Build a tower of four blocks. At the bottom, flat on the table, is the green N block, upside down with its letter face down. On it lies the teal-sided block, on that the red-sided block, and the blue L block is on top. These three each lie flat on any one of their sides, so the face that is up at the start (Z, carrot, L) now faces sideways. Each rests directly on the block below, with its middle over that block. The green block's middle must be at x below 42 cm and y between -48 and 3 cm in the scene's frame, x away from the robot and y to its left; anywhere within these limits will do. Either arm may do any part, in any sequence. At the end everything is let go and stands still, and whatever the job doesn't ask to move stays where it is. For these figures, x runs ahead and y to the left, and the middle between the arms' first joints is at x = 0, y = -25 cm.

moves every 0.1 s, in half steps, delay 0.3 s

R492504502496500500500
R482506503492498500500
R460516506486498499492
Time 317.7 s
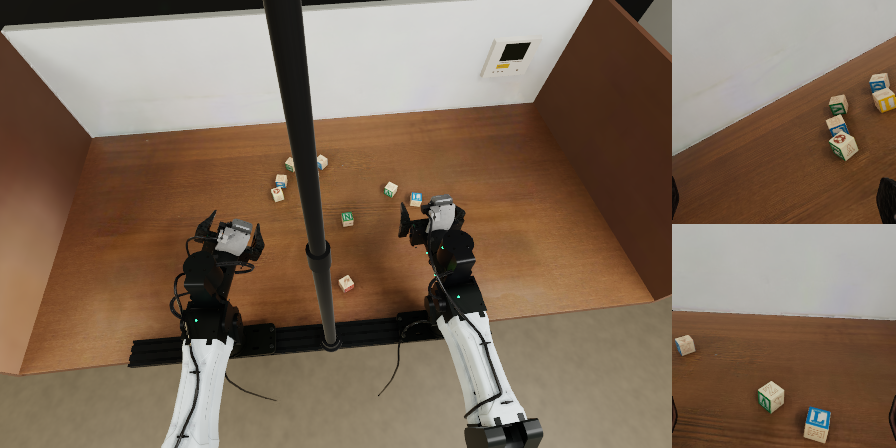C558 R550670369486507599599498514100 L438670359507509599589544490100

R449512509484502499492
R435520510482508499491
R431522514484514501494
R423526518486520503491
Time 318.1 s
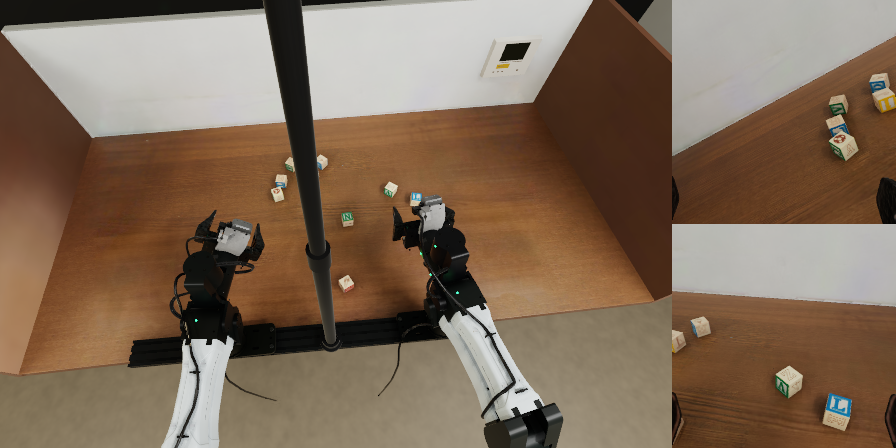C558 R543676369479516597598498521094 L438670359507509599589544490100

R419532521484522503494
R414538525484522505492
R410538527486520507494
R418532531487516511491
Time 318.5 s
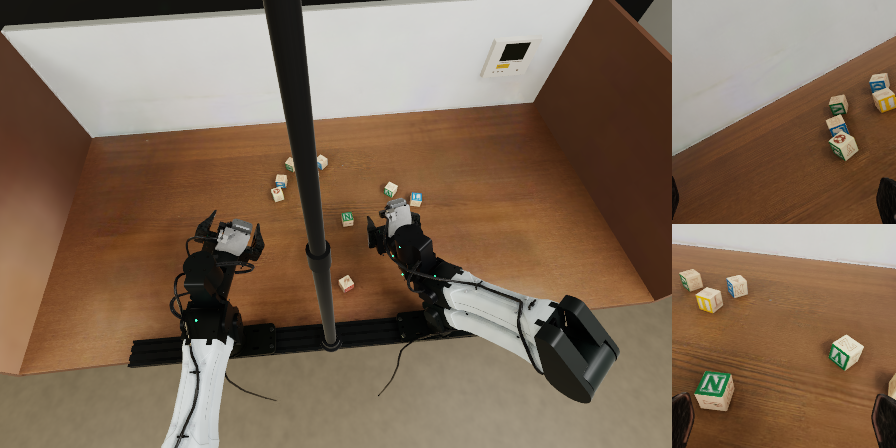C558 R526686369476532592596496527083 L438670359507509599589544490100

R426532532487514511494
R448522535489510513494
R464516536491508514500
R476506531495506512500
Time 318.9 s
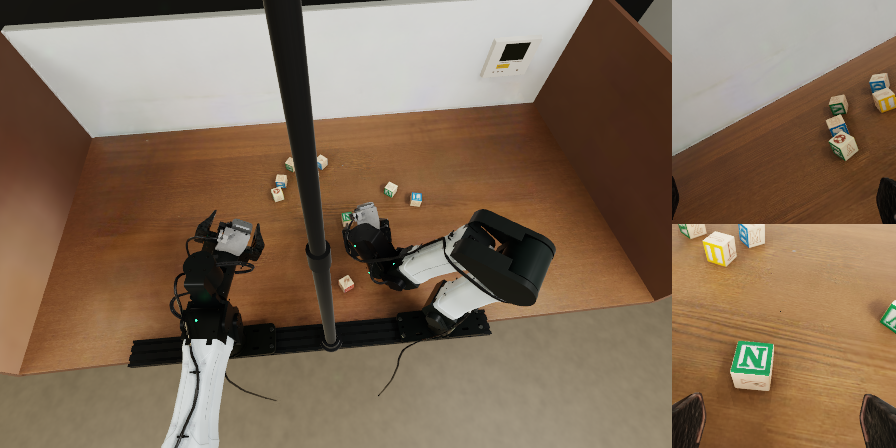C558 R513699371483546587597494523072 L438670359507509599589544490100

R480500527499504512500
R481490521503502512500
R481486519503502510500
R483484517504502508500
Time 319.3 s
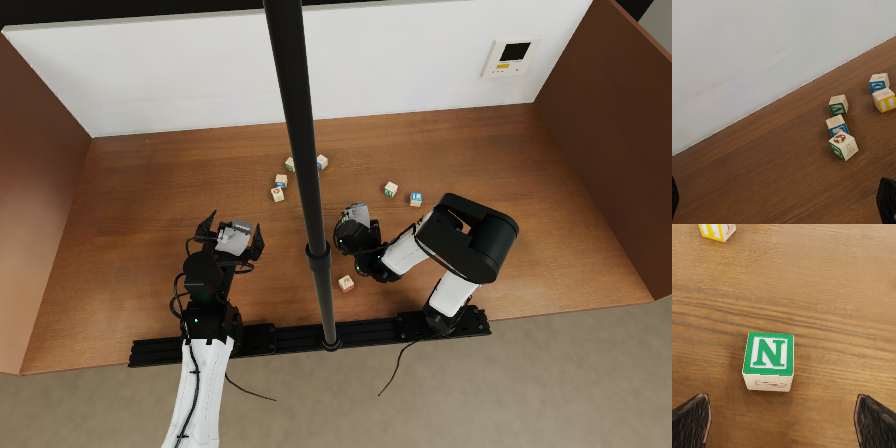C558 R509704374485552584598495520068 L438670359507509599589544490100

R485482517504502508500
R485480517504502508500
R485480515506502508500
R487484511504502506500
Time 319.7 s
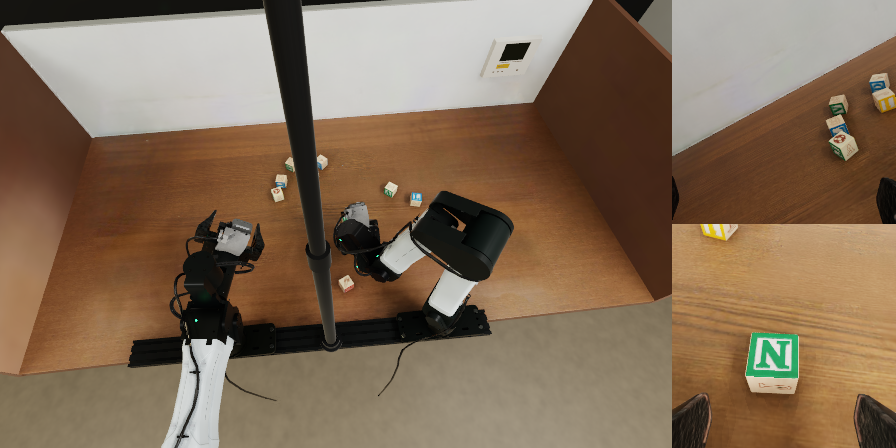C558 R509705375484553584598497520068 L438670359507509599589544490100

R494492506
R498496504
hold
hold
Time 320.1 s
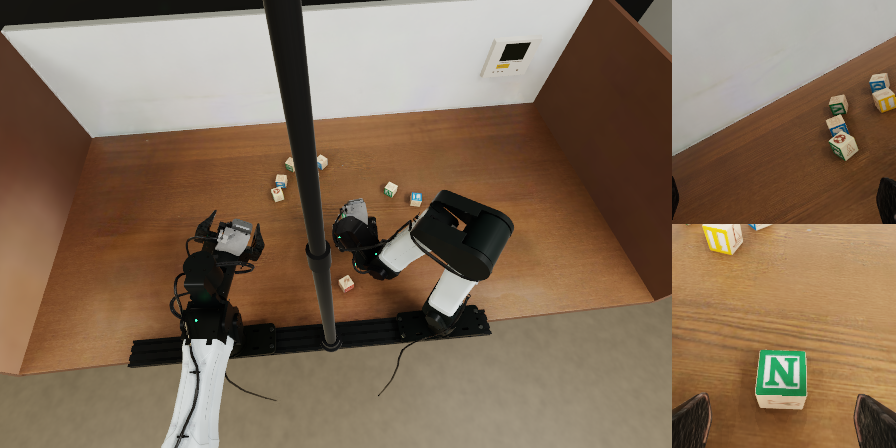C558 R507703376483551584598500520068 L438670359507509599589544490100

hold
R501514512
R499526524500504500500
R496542534
R492550536500502498500
R492546528
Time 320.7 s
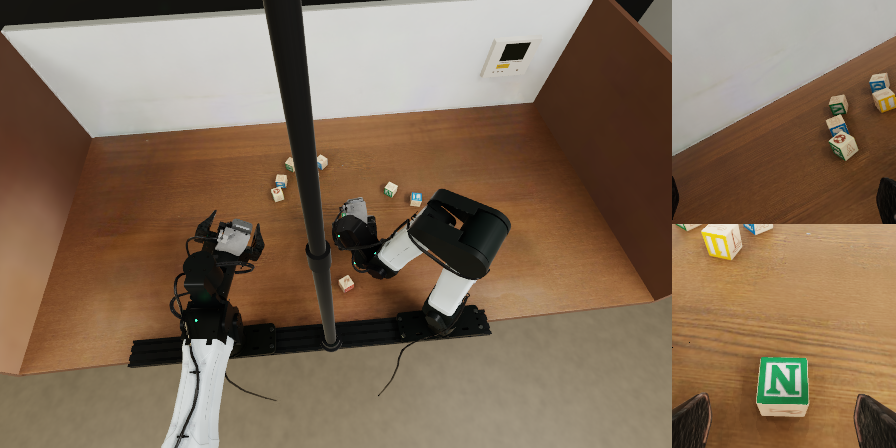C558 R507704378484550585598501518068 L438670359507509599589544490100

R493538518498496496500
R495518510498494496500
R496506504500494496500
R494500500
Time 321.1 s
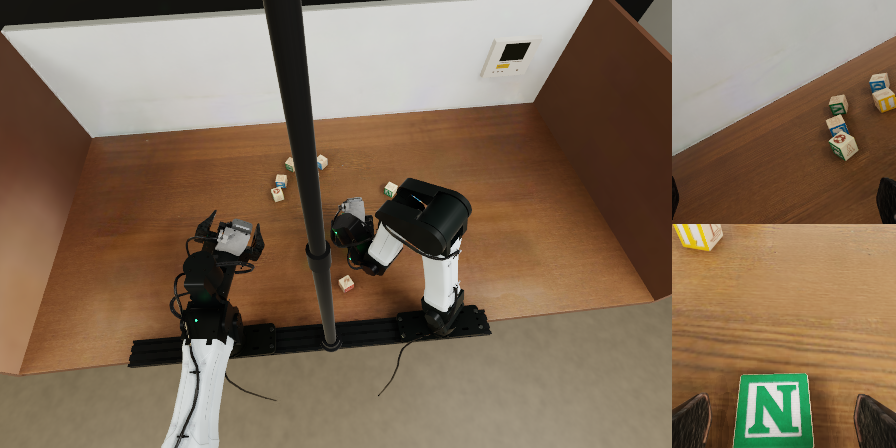C558 R506712384487550586599501514068 L438670359507509599589544490100

R494500498
R496502498
R496502498
R496502498500496498460
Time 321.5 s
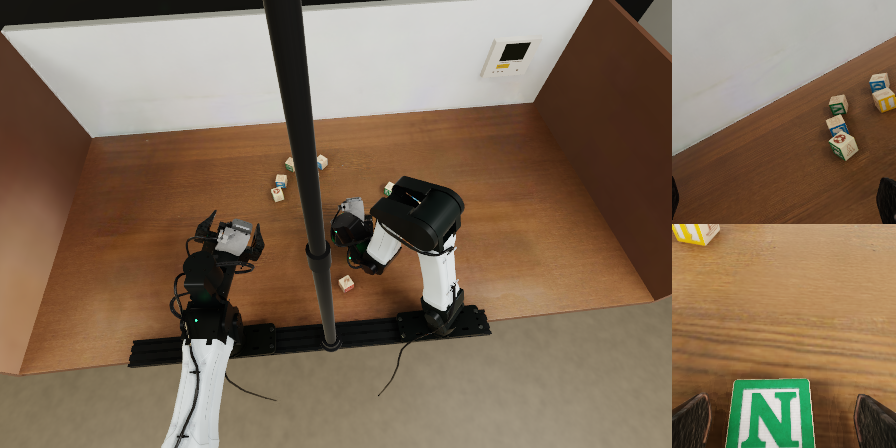C558 R506713385487550586599501515068 L438670359507509599589544490100

R498502498498498500460
R498500498498498500473
R500500498500500500489
R500500498500500500490
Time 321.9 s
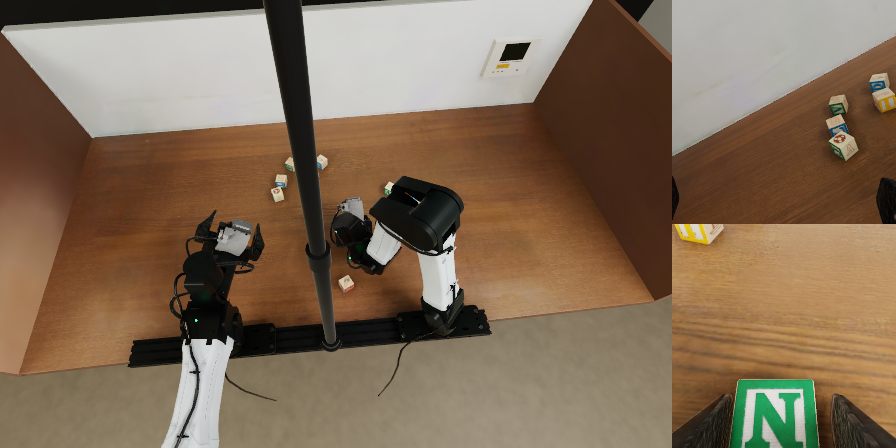C558 R506713385486550585599500516038 L438670359507509599589544490100

R500500498500500500490
R500488498
R500476498
R500456498492502502490
R496438500486506505490
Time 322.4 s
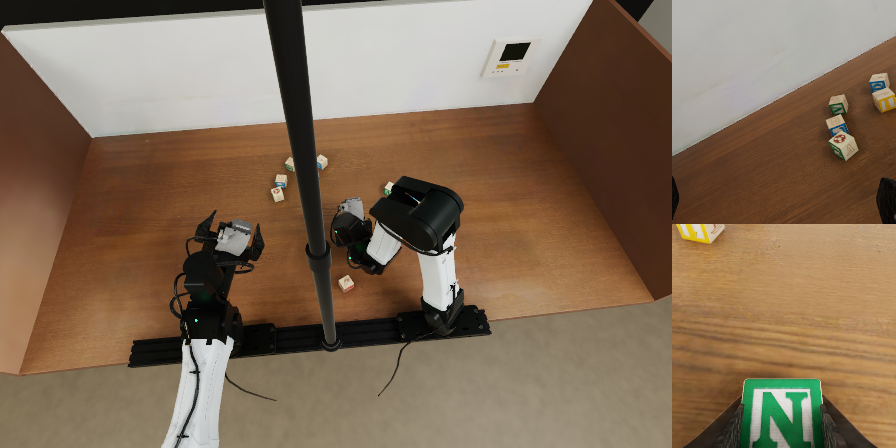C558 R506713385486550585599500517030 L438670359507509599589544490100

R480432499467514516490
R466434500451522525490
R458446498438530533490
R452456495432536538490
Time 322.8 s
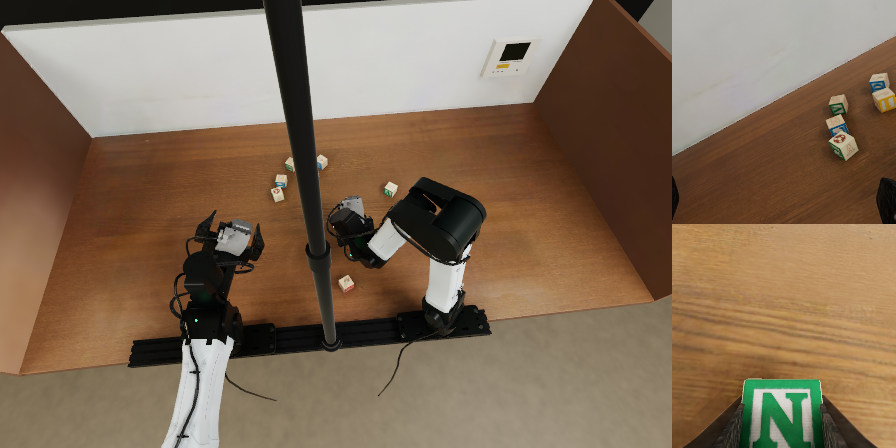C558 R508711382491561578598493517030 L438670359507509599589544490100

R453472489428538538490
R451490485422538534490
R455506477416538527490
R453508473414536527490
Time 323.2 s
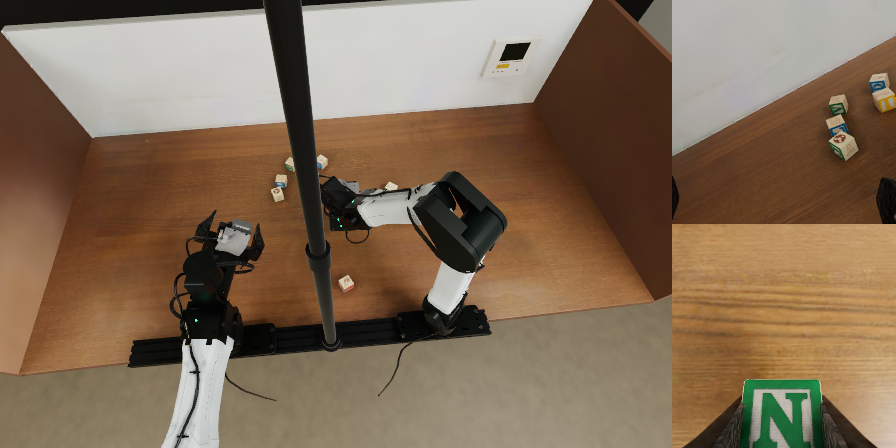C558 R505705379498584555600499506030 L438670359507509599589544490100

R447508473414536527490
R444508469412536525490
R444512467417532523490
R444514465423530524490
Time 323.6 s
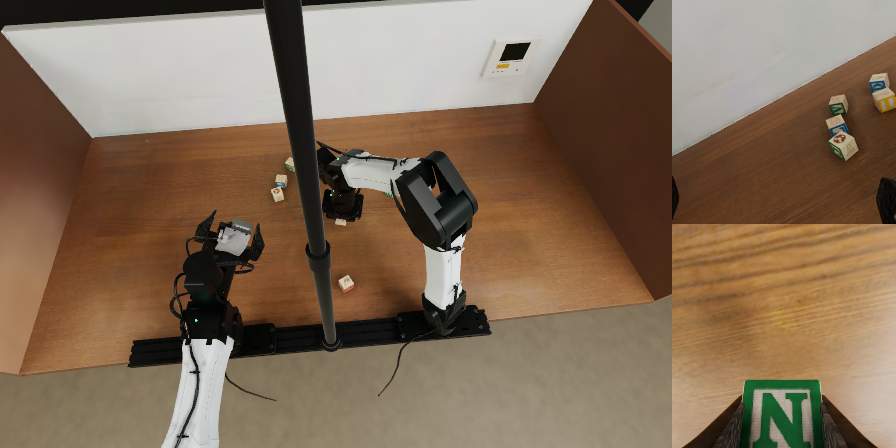C558 R500703376497600507598505482030 L438670359507509599589544490100

R455512473445524519490
R465510484461520516490
R478502491477514511490
R486500495488510507490
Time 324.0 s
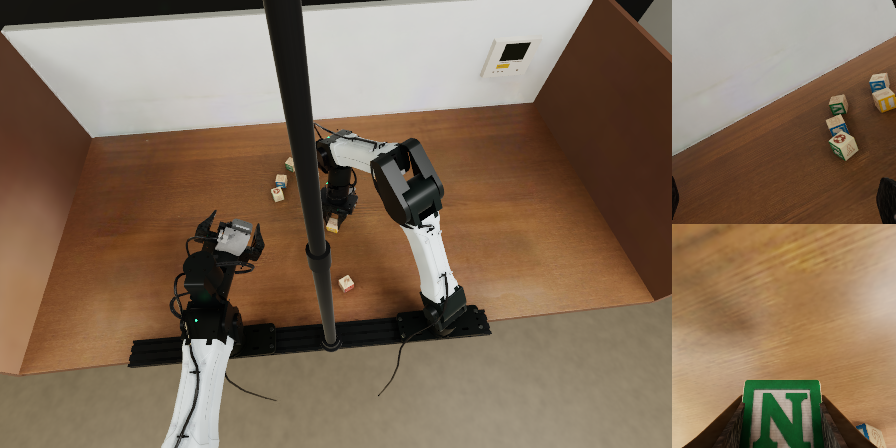C558 R494705372488593465594499466030 L438670359507509599589544490100

R494498496492506502490
R496500496494506500490
R498500498496504500490
R498502498496504500490
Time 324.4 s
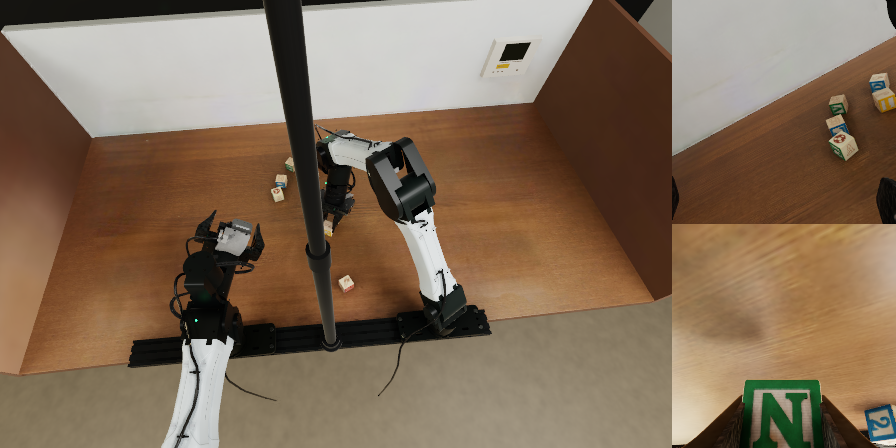C558 R491706370482588456592500462030 L438670359507509599589544490100

hold
hold
hold
hold
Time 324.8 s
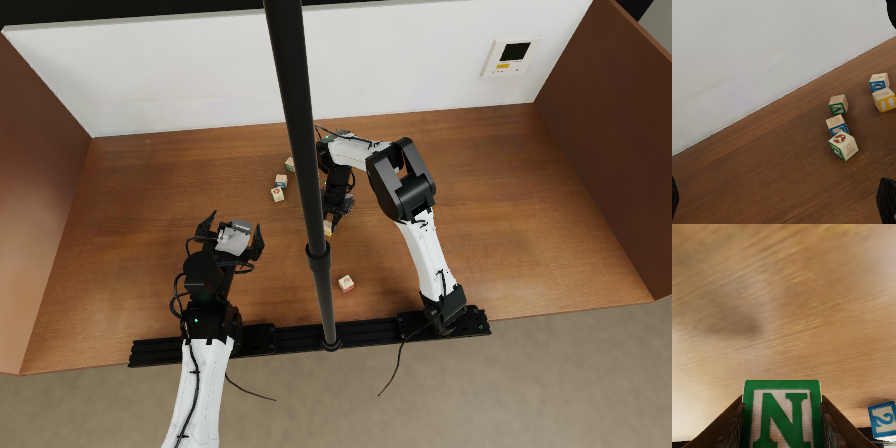C558 R491706370480587455592500461030 L438670359507509599589544490100

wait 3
R502510500 L490498499496496492500
R502522502 L482496499491494485500
R502532500 L460488496484488471500
R500542500 L446468493482486459500
R504538496 L440436491487488453500
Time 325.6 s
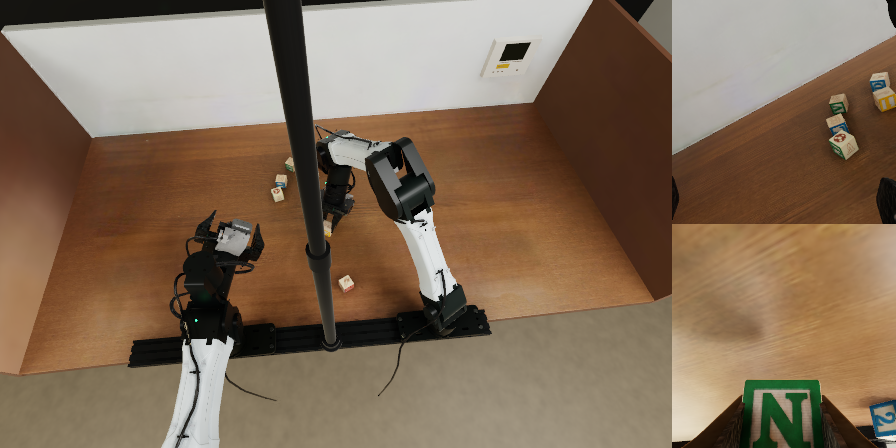C558 R491706370480587454591499460030 L437671359506510599590543490100

R507532490 L444426493489494449500
R509522488 L462432496491500453500
R507516488 L478438499494504458500
R507514488 L494444502502508472500
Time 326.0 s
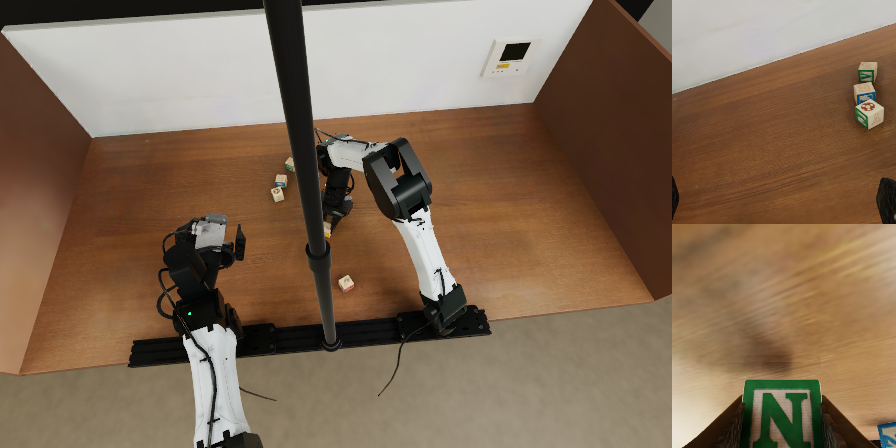C558 R490710371480587455591500459030 L423673357492527596597525501100

R507514488 L498448502507508484500
R507514488 L504454502508508492500
R509514488 L506458504508506496500
R506510492498500498540 L504460504508506500500
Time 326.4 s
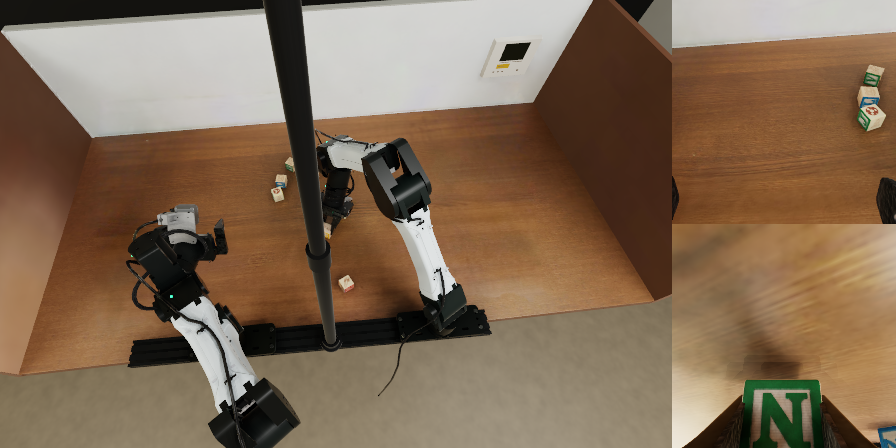C558 R490711371480587455591500459030 L417669356495536593600504504100

R502506496498500498540 L502464504508504500500
R500502498500500500523 L502464504508502500500
L500464504508502502500
L500472502
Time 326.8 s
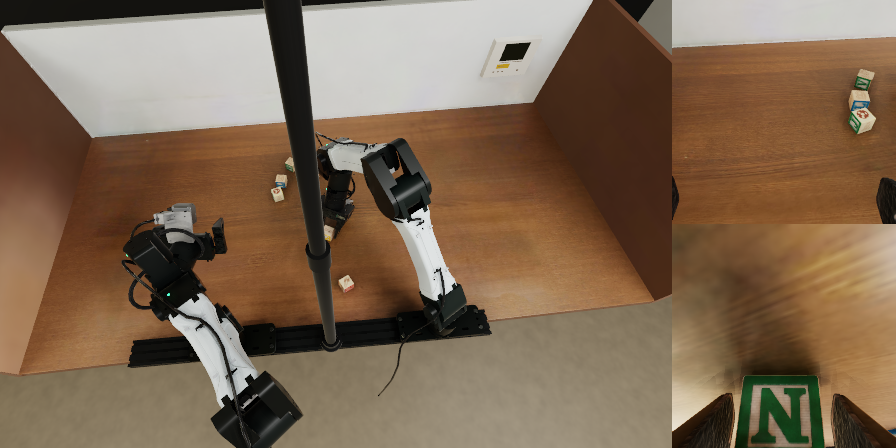C558 R491712370481587454591499459057 L417668356498536593600501502100

L500484502
L500494500
R498490500 L498496500
R498482498502498498500
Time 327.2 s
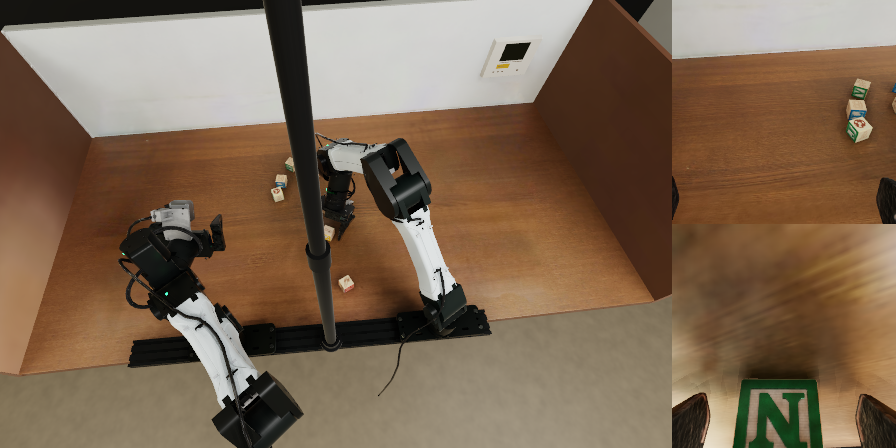C558 R491713370481586454591499459069 L418664357499533594600502501100

R496472502521498491500
R496460504541498484500
R498454504566498474500
R498446508582498467500
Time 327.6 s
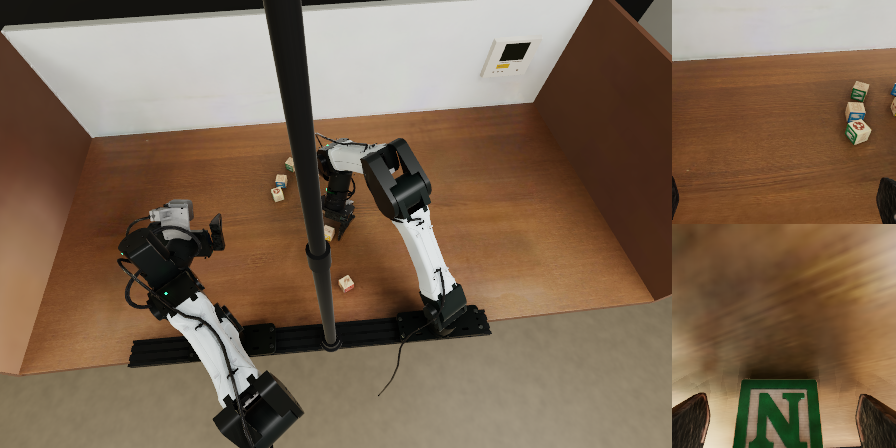C558 R491713370481587454591499459069 L417664357499532595600502501100

R505452510590502459500
R515462513595508455500
R521468517597510453500
R521464521601512454500
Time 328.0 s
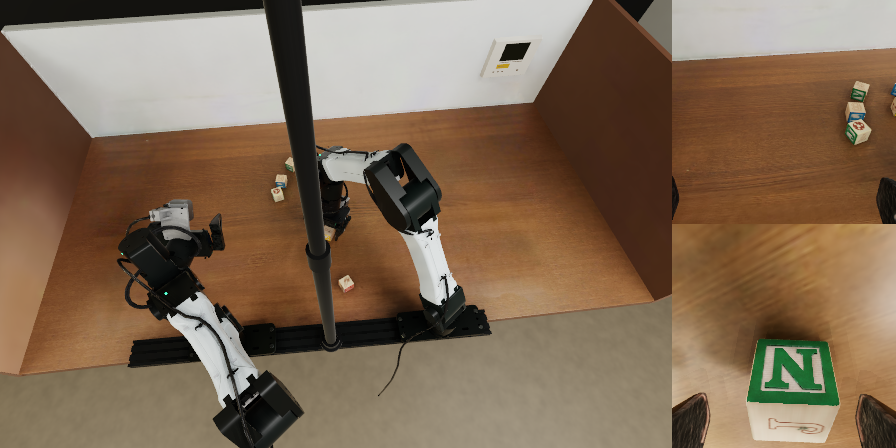C558 R489710368490598481593502462069 L417664357499532595600502501100

R519458525605512456500
R517450525609512458500
R511448523608510462500
R507456518606508466500
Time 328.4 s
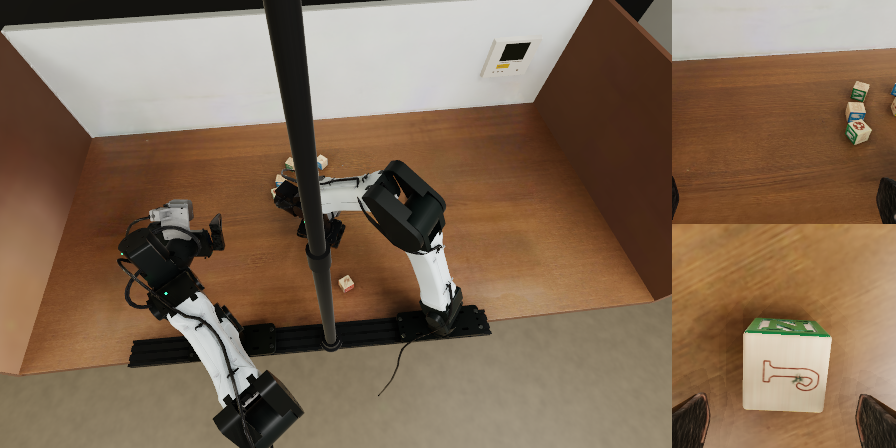C558 R489712365513597523593497464069 L417664357499532595600502501100

R509474521590506471500
R509478523575504478500
R509470523553502487500
R501468518536500494500
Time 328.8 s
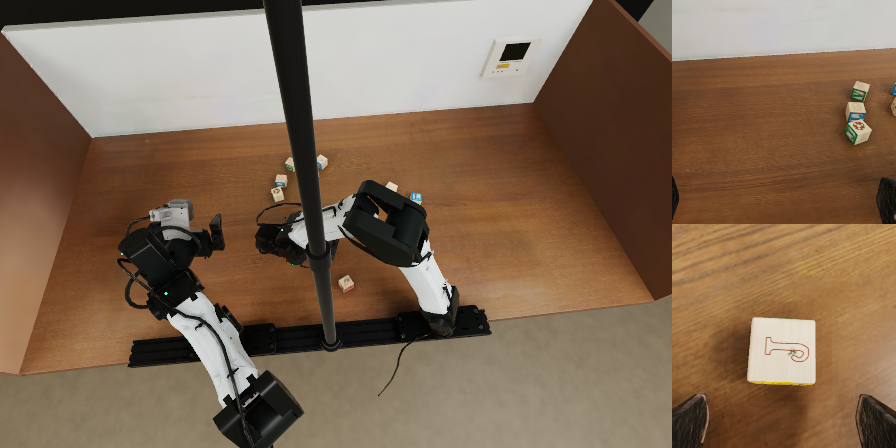C558 R489710364529573562592496461069 L417664357499532595600502501100

R495466514524498497500
R496472508518496497500
R494476506514496497500
R494478504512496497500
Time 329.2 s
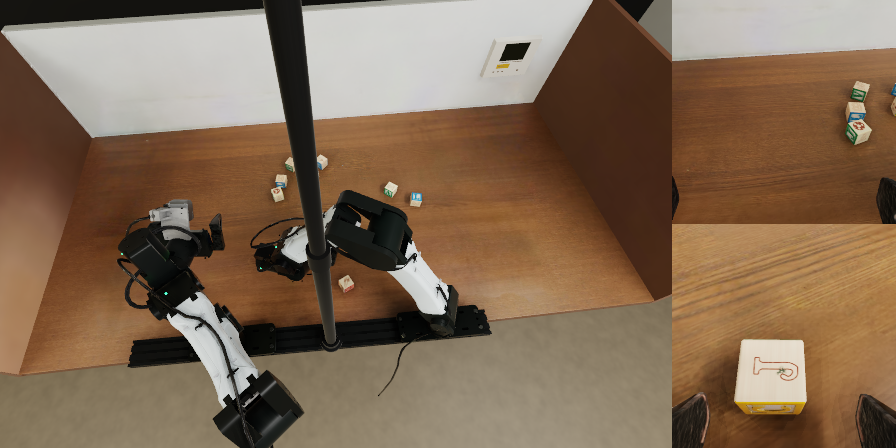C558 R490711367536556575591498458069 L417664357499532595600502501100

R494482504510496497500
R494486504508498498500
R496492502
R496496502
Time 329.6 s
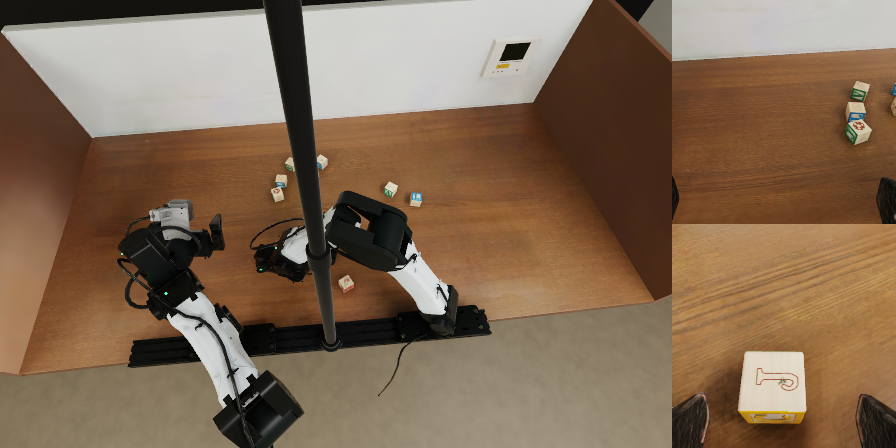C558 R491709367536552577591499458069 L417664357499532595600502501100

R494498502
R494500500
R494500500
hold
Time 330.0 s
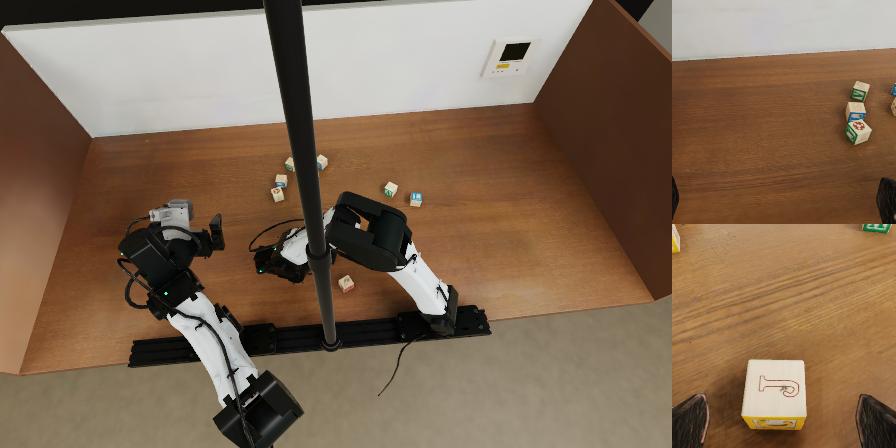C558 R491708368536550579591499459069 L417664357499532595600502501100

hold
hold
hold
hold
